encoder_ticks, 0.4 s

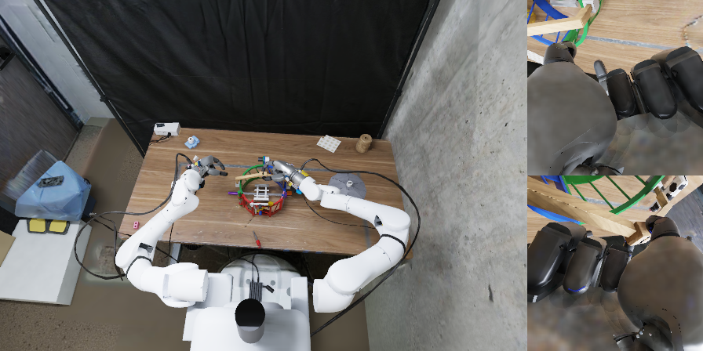R joints 29 -59 -113 -110 35 0 -16, 567 16 230, -4 64 -77, -100 -6 0, 22, tips -71 -147 229, -68 -178 229, -31 -138 134, -12 -143 127, 7 -146 125. L joints 36 57 18 -134 2 64 -31, 554 197 262, 2 -56 -83, 84 46 -29, 31, tips -53 150 220, -52 190 221, -18 147 127, 0 153 117, 17 159 112. Camera -125 -11 1378, 51 2 -86, 5 -100 1
2375,1378,764,797,2442,2053,1865,22,-71,-147,229,-68,-178,229,-31,-138,134,-12,-143,127,7,-146,125,2456,2697,2251,525,2069,2774,1694,31,-53,150,220,-52,190,221,-18,147,127,0,153,117,17,159,112

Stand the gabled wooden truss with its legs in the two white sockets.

2361,1388,760,814,2435,2060,1858,0,-71,-147,229,-68,-177,229,-31,-138,134,-12,-143,127,7,-146,125,2456,2697,2251,525,2069,2774,1694,34,-53,150,220,-52,190,221,-18,147,127,0,153,117,17,159,112
